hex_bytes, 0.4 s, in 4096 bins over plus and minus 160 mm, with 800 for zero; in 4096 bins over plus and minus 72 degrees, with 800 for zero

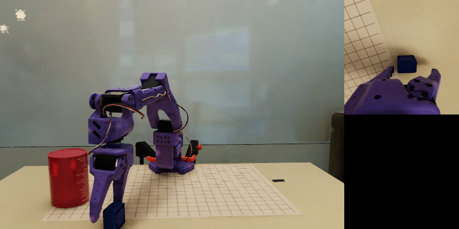R -90 187 410, -2 100 -4, -27 -4 -96, 60. Camera 216, 0 12 99, 100 1 0

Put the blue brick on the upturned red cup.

7D680B8148188018007AE
